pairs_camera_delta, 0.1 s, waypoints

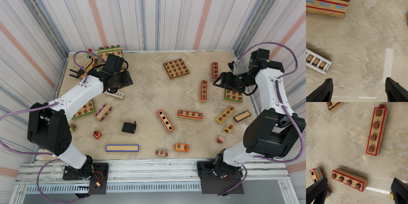R 318 -76 794, -40 10 91, 90 21 38, 71. L -141 -100 853, 18 -7 98, 92 -34 -19, 60. Camera 845, -1 -49 -87

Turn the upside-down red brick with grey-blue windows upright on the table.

R: position x=-24 y=+14 z=-28 rotation rx=+1.4 ry=-10.9 rz=-1.2 grip=-1 | L: position x=+37 y=+20 z=+2 rotation rx=-9.9 ry=+0.5 rz=-3.1 grip=-1
